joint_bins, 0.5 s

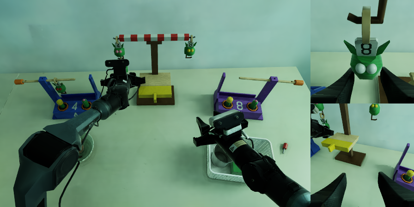R joints 25 70 -29 13 -12 -12, 331 -166 218, 87 33 -38, 35 -93 0, 53. L joints -26 125 -92 76 27 -90, 569 119 155, 86 6 -51, 6 -100 -1, 45. Camera 16 -12 766, 56 1 -83, 0 -100 -2

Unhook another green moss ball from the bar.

128 128 128 128 128 128 139 128 129 127 127 128 129 37
